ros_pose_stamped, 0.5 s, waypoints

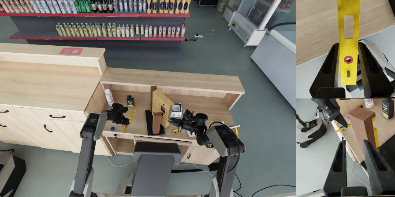R 385 -128 287, 41 90 -14, 85 -44 -30, 21. L 466 176 112, 29 -37 -88, -40 -88 25, 24. Camera -59 5 1013, 65 1 -76, 1 -100 0
right_pose: {position: {x: 0.3849, y: -0.1276, z: 0.2872}, orientation: {x: -0.691, y: -0.304, z: -0.491, w: 0.435}}
right_gripper: {position: 0.0214}
left_pose: {position: {x: 0.4658, y: 0.1760, z: 0.1124}, orientation: {x: 0.953, y: -0.178, z: 0.182, w: 0.163}}
left_gripper: {position: 0.0235}

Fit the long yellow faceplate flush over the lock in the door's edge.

right_pose: {position: {x: 0.3300, y: -0.0906, z: 0.3942}, orientation: {x: -0.608, y: -0.340, z: -0.399, w: 0.596}}
right_gripper: {position: 0.0371}
left_pose: {position: {x: 0.4190, y: 0.1171, z: 0.2125}, orientation: {x: 0.869, y: -0.265, z: 0.265, w: 0.323}}
left_gripper: {position: 0.0000}
